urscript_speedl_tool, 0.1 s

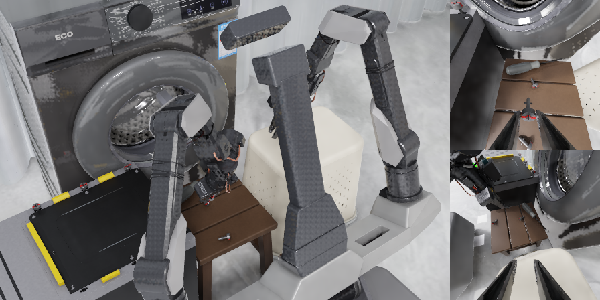R 139 1001 1175, -45 88 -13, -27 0 96, 19. L -37 1098 1019, -21 93 30, 82 0 57, 17. Camera 1467, 0 67 74, 100 0 0

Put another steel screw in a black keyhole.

speedl(in_tool([0.000, 0.000, 0.000, 0.00, 0.00, 0.00]), a=5) # right
rq_move(201) # right
speedl(in_tool([-0.071, -0.164, -0.139, -0.01, -1.01, 0.04]), a=5) # left
rq_move(255) # left
